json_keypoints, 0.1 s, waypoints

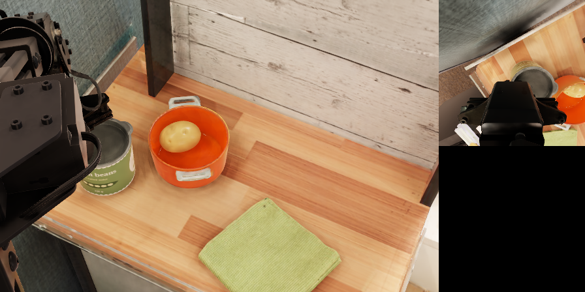R 242 192 62, 1 0 -100, 89 -45 2, 6. Camera -21 -115 595, 52 28 -81, 47 -88 0
{"arm": {"points": [239.9, 192.8, 181.9, 230.0, 198.3, 61.7, 253.3, 186.4, 62.1]}}

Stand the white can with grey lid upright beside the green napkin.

{"arm": {"points": [238.3, 191.0, 206.3, 231.9, 195.2, 86.1, 249.7, 186.2, 86.5]}}
